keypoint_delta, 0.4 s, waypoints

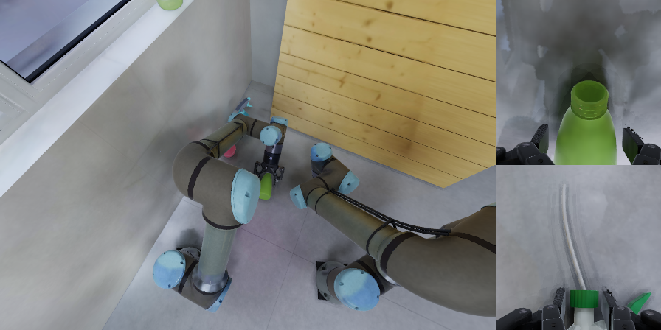R 317 945 278, 25 94 -24, -69 0 -72, 39. L 52 942 333, -17 73 -66, 97 0 -26, 75. Camera 965, -4 91 42, 100 4 0

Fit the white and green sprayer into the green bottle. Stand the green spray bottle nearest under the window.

R501500499474501473527501529 L500499500447500514553500486
